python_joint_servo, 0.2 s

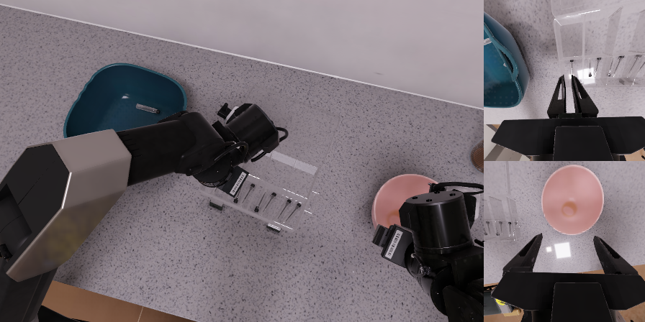R joints 28 92 -58 26 -18 34, 305 -224 142, 44 -7 -90, -16 -99 0, 94. L joints -39 126 -98 47 18 -20, 362 106 75, 26 9 -96, -25 -95 -16, 15. Camera 141 0 748, 35 9 -93, 25 -97 0
right.servo_j([0.496, 1.609, -1.011, 0.452, -0.312, 0.591])
right.gripper.move(0.094)
left.servo_j([-0.679, 2.194, -1.709, 0.826, 0.319, -0.350])
left.gripper.move(0.015)

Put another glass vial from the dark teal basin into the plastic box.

right.gripper.move(0.095)
left.servo_j([-0.573, 2.147, -1.813, 0.932, 0.236, 0.045])
left.gripper.move(0.014)
